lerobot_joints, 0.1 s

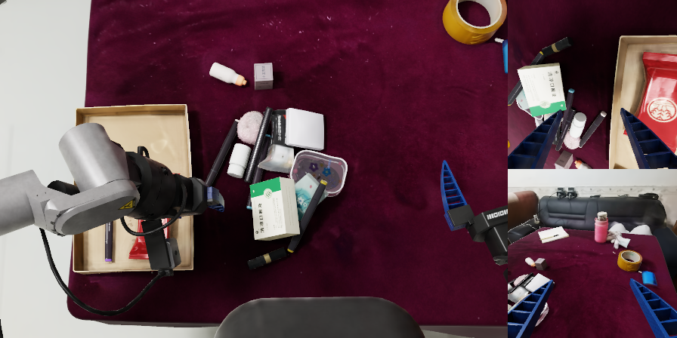R joints 28 -8 -31 -131 98 -50 33, 343 -322 246, 94 24 -26, 25 -97 -1, 102. L joints -61 65 -76 -111 -97 -50 30, 306 108 99, -3 -37 -93, -6 93 -37, 76. Camera 127 18 1151, 23 -1 -97, -2 -100 0
{"right_j1.pos": 27.9, "right_j2.pos": -7.9, "right_j3.pos": -31.4, "right_j4.pos": -131.5, "right_j5.pos": 97.6, "right_j6.pos": -49.7, "right_j7.pos": 33.3, "right_grip.pos": 100, "left_j1.pos": -60.8, "left_j2.pos": 65.3, "left_j3.pos": -76.4, "left_j4.pos": -111.3, "left_j5.pos": -97.4, "left_j6.pos": -49.6, "left_j7.pos": 29.9, "left_grip.pos": 74}

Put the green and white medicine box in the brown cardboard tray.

{"right_j1.pos": 27.9, "right_j2.pos": -7.9, "right_j3.pos": -31.4, "right_j4.pos": -131.5, "right_j5.pos": 97.6, "right_j6.pos": -49.7, "right_j7.pos": 33.3, "right_grip.pos": 100, "left_j1.pos": -55.1, "left_j2.pos": 56.0, "left_j3.pos": -74.0, "left_j4.pos": -109.8, "left_j5.pos": -107.9, "left_j6.pos": -43.5, "left_j7.pos": 22.6, "left_grip.pos": 74}
